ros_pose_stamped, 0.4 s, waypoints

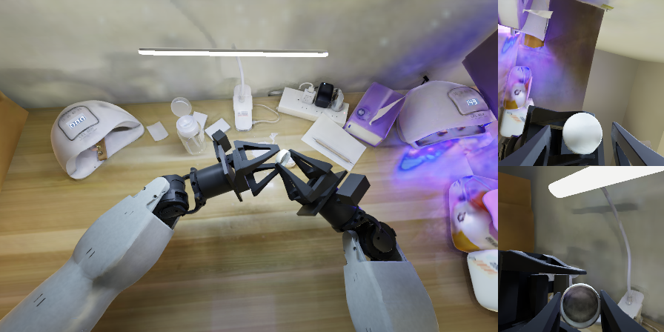R 476 -160 175, 64 71 29, 74 -67 -1, 32. L 484 -139 168, 28 -95 15, 22 22 95, 51. Camera 309 -84 559, 38 -1 -92, -3 -100 1
right_pose: {position: {x: 0.4759, y: -0.1604, z: 0.1746}, orientation: {x: -0.546, y: -0.240, z: -0.732, w: 0.328}}
right_gripper: {position: 0.0321}
left_pose: {position: {x: 0.4837, y: -0.1389, z: 0.1679}, orientation: {x: 0.625, y: 0.180, z: 0.005, w: 0.760}}
left_gripper: {position: 0.0507}

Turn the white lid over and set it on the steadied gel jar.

right_pose: {position: {x: 0.4759, y: -0.1604, z: 0.1746}, orientation: {x: -0.547, y: -0.240, z: -0.732, w: 0.329}}
right_gripper: {position: 0.0254}
left_pose: {position: {x: 0.4830, y: -0.1444, z: 0.1710}, orientation: {x: 0.628, y: 0.175, z: 0.004, w: 0.758}}
left_gripper: {position: 0.0240}
